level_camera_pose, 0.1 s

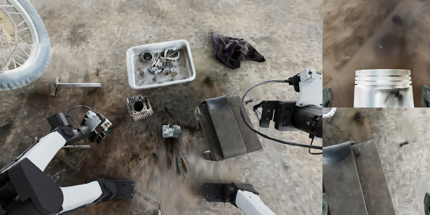R 300 402 116, 0 87 48, 100 1 -2, 98. L -316 700 130, 45 78 43, 70 -1 -72, 90. Camera 726, -4 95 30, 100 5 0
R575600279500587548600501498098 L421675282545578543570499428090

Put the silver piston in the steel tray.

L421676282544579542570499428090
